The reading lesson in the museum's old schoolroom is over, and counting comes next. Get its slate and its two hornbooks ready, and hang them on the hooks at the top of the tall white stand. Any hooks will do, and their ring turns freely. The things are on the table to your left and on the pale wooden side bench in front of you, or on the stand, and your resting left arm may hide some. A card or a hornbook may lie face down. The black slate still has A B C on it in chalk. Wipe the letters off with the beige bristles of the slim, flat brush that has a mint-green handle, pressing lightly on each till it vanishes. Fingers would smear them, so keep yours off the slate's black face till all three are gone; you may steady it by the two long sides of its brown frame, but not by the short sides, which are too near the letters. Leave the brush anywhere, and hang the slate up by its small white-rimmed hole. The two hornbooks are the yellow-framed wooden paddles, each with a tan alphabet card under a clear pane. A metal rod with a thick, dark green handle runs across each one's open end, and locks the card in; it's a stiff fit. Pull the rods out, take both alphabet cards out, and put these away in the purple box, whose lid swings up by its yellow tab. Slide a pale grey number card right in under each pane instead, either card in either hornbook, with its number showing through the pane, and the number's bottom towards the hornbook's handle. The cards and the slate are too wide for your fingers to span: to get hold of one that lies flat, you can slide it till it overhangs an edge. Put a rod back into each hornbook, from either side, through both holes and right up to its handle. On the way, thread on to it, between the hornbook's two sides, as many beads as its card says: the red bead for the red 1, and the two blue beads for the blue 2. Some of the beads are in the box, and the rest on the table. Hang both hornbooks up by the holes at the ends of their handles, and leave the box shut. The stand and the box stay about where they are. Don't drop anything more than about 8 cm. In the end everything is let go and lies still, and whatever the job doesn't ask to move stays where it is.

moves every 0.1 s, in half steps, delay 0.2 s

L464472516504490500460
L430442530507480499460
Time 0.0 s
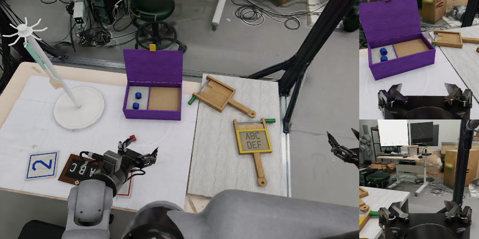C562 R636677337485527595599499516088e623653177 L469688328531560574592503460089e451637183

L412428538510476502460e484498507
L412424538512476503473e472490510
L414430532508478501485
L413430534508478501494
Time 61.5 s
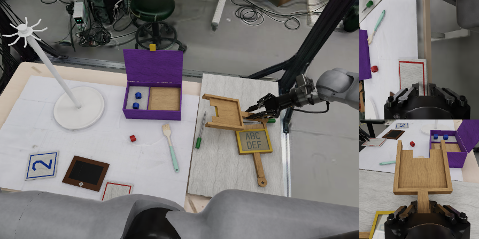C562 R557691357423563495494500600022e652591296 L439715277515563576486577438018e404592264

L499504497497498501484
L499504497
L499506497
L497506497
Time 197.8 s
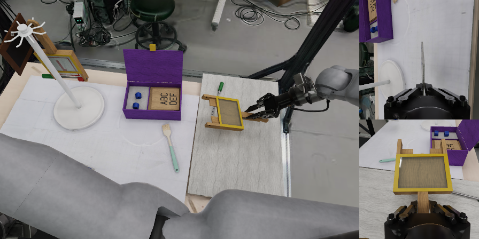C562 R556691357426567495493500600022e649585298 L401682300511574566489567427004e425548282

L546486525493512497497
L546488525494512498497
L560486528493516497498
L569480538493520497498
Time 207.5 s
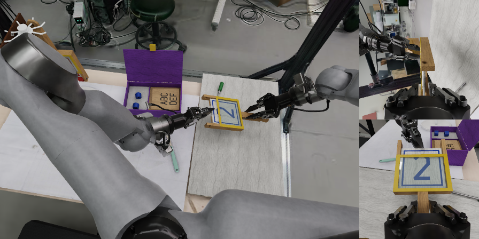C562 R556691357426567495493500600022e649585298 L527678356585527545469595502020e432574311

L453494505497500512517
L439498512494502521517
L439496519496502522511
R506512481499510491490 L439502527496502526500
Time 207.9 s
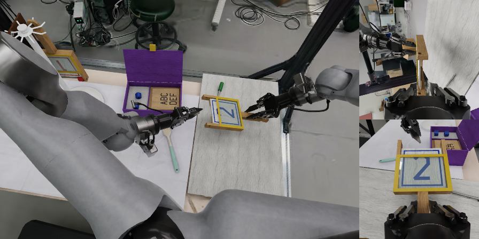C562 R556691357426567495493500600022e649585298 L516677355584533544464593499029e429567305

R511526461497522481490 L436508535493502534500
R507518460496512488490 L458502529496502522500
R504516458496512488490 L458502529496502522500
R514526460497522480490 L442514531492502531500
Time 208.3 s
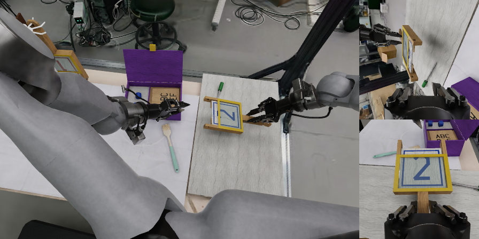C562 R558694354431572501503501600022e651582295 L505678360577550540447585496036e435554303

R506516459496512488490 L460502531497502523500
R503516456496512490490e516500481 L458504529496500522500
R514526460497522481490e520500478 L442512531490502530500
R502516462498512488490 L460502531496502522500
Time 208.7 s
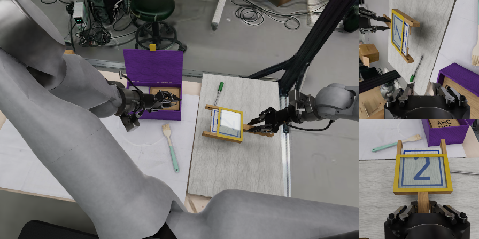C562 R560698347439579508515502599022e654578292 L496680365567564537433574492036e442547304

R497520464497508490490 L458502530496502522500
R512538470497516486490 L443512529490502530500
R506530470497510492490 L458504530497502523500
R499530480 L458506529496502522500
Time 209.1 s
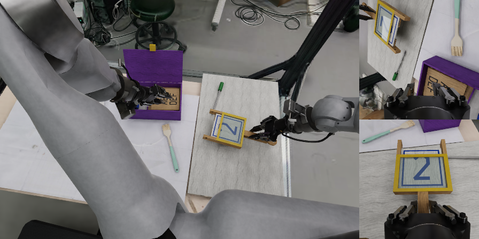C562 R562703342449585514527501596022e656579290 L487682370555578531421560489036e451542306

R501536496 L443514529490502530500e561492525
R503530497 L460504531496502522500e548494519
R503514497 L457506526495502524500
R502504501 L439514527489502532500
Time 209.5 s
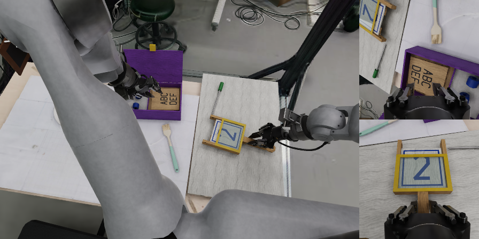C562 R562710339451586514530502595022e655582291 L479683376540587527411545488036e461540310

L460504529496502522500
L464504526497502518500
L454510523493502523500
L457508528495502524500
